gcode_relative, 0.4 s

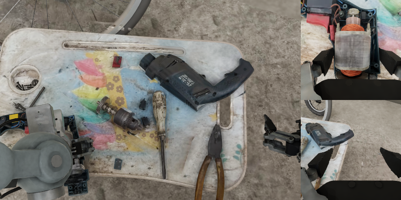R 410 -205 148, 79 13 -60, 15 -99 -1, 92. L 378 260 17, 33 7 -94, 17 -99 -1, 80. Camera 117 71 960, 37 0 -93, -1 -100 0

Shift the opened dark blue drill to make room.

T2 G91 G1 X45.4 Y-4.5 Z40.0 A0.0 B0.1 C-6.3 S38.5
